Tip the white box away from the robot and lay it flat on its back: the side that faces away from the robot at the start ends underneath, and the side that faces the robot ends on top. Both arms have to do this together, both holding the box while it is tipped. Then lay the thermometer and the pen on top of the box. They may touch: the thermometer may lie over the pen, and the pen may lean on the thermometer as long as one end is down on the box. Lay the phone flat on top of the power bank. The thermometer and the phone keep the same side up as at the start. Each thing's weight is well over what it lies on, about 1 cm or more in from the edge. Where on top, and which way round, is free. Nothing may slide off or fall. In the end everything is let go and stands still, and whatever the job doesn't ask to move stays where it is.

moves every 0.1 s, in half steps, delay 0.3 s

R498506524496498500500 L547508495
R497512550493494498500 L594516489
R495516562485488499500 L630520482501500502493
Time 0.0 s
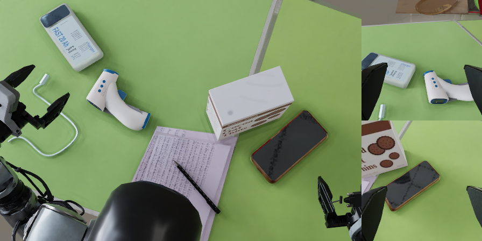C581 R567699261489560580599509506082e553693199 L438702304563529572577493436082e430711240

R495522555478482498500 L637518479501500504493
R495524549473476495494 L606514480501500504494
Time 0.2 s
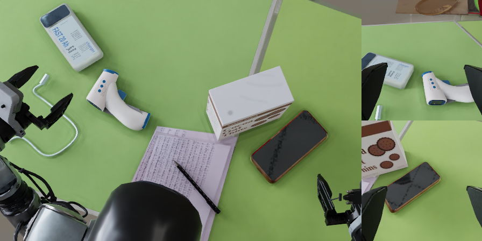C581 R567699263489560579599509508082e554692201 L442703303563528572577491436082e432712239

R491524546473472495494 L571506484e446476441
R491522544475468494495 L553496487508502504500e410464448
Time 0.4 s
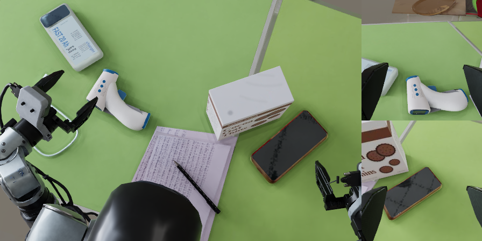C581 R566700270485564575599508513082e557690207 L456706301563528573577491437076e440715235

R490522542477466496500e520448542 L571488478506510493500e425464464
R488522543482464496500e514454544 L577488482508502486500
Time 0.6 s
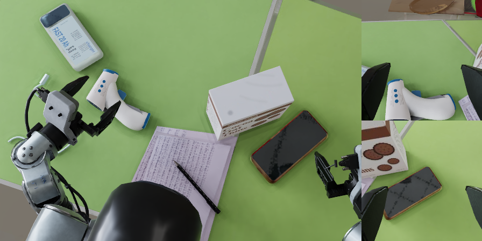C581 R566701275482570569598506520077e559686211 L461709301559531575580494440075e438713230

R487522545486462497500 L576496481507500495500
R483522547493460498495 L582498474505500496494
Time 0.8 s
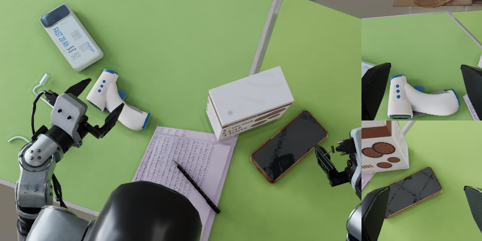C581 R565702279477575562595506529076e561681215 L466709299561530573578494437074e431710226

R486520543497460497495 L581498472503498497494
R483520540503462497495 L574502469496498500495
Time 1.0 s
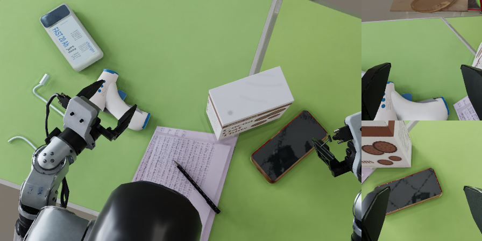C581 R565703282472577557593506537076e562678218 L470709299560530574578495438074e428709226

R478518538508462499500 L565502469492498503500
R465518528514460503500e493500522 L566506465488498507500
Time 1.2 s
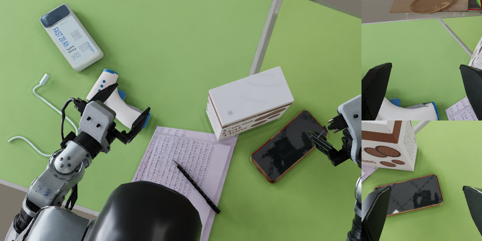C581 R563705286466578552588507548073e562677223 L476710297560529575579497438071e424706228

R456516518518460508500e496504512 L567512462482496509500
R447514511523460515500 L571520455475498513495
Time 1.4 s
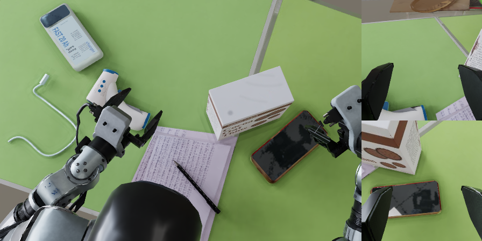C581 R560708290459578547580506560070e561678227 L483711295558531575579499439068e420704237

R445514512525464521500 L569528451471500519495e614554550
R455512510523470521494 L579536449472500523494e638552528
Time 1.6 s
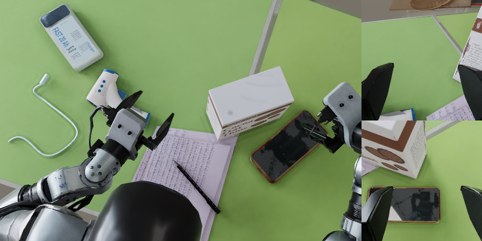C581 R558710291454577545574505567070e560678229 L487710294556533576580500440068e420704244

R464508511523476521494 L586540449476500528500
R473502514520484518500 L585544460487502522495
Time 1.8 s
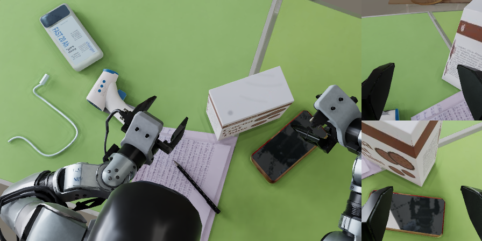C581 R553714291444571543564505577070e559680229 L496711290554541574581497442064e431709252

R478500515516488515500 L583546471494502513500
R488494513512492510500e497496514 L548532491501500508500e539506479
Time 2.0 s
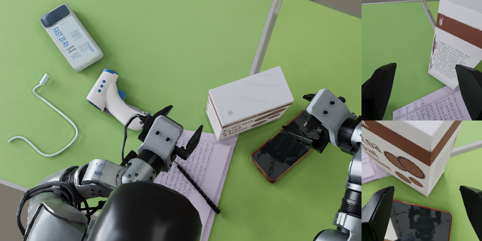C581 R549716292436565542558504582065e558683230 L504713286551549571582497443061e443712253

R493486511510496505500e501490508 L525510497e524504485
R498484507505498502500 L504500500
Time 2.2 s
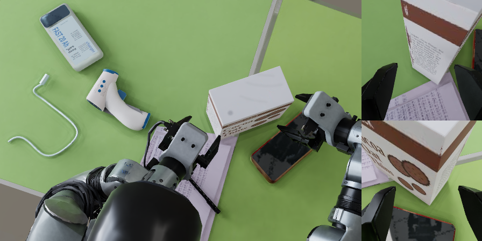C581 R547718292432561541554505584064e557684232 L511718283549555568581500442059e451714253

R495486508 L500496504
R496486508 L501496502
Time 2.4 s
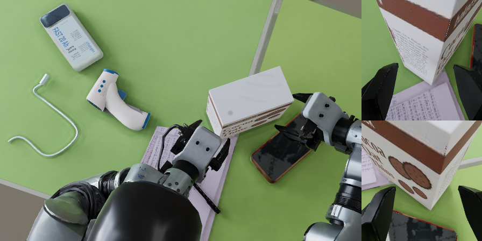C581 R547718292430559541553504585064e556684232 L514719282548555568581500442059e453714252

R497486510505500502500 L503496501
R498488507 L503496501
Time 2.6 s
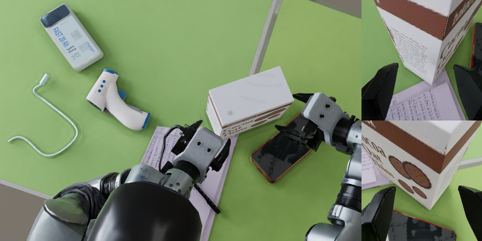C581 R547718292430559541553504585064e557684232 L513719282548555569581501442059e454714251

R500492504
R499494503
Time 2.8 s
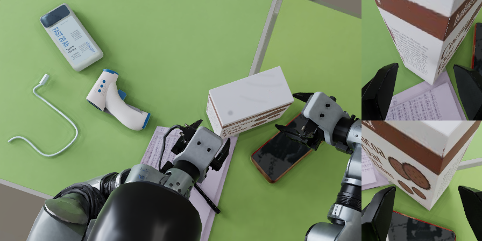C581 R547717293430558541553503585064e557684232 L513719283548555569581501442059e454714251

hold
hold
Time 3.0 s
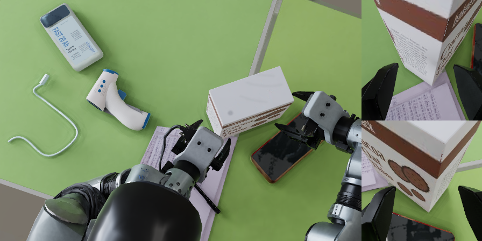C581 R547717293430558542553503585064e557684233 L514719283548555569581501442059e454714251

hold
R492510507 L508500505500500500495
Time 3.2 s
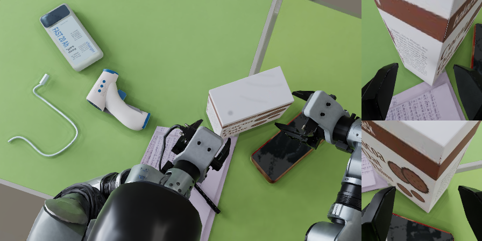C581 R546716293430557542553503585064e557684233 L514719283548555569582501442059e454714251

R482524515 L516500509499502498495
R474524512500502500495 L525504514500502500490
R472522500499502496495 L527504516500500500490
R469512492499500496490 L530504517500500500490e528496496
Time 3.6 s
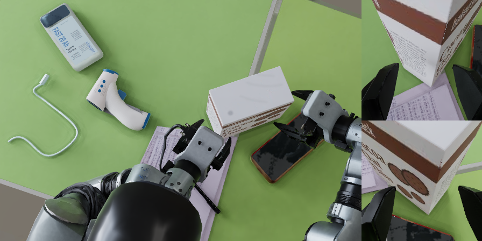C581 R545717294429556542553503585064e556684233 L515719283549554569581501442056e454714252

R468506493499500498490 L525504516500500500490e528498494
R471502491499496503490 L518502508498502501490
